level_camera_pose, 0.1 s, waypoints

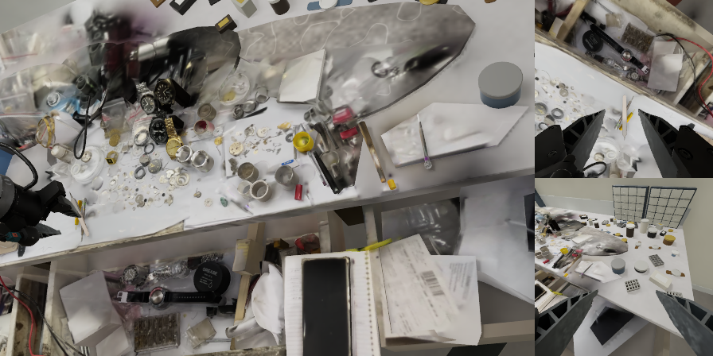R 167 541 263, -33 61 72, 91 0 42, 82. L -696 641 291, -4 100 7, -86 0 -51, 49. Camera 706, -37 84 40, 91 41 0
R542635316467561572591500542082 L326660323496600507414500449049

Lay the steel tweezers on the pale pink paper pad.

L325661323496600507414500448050
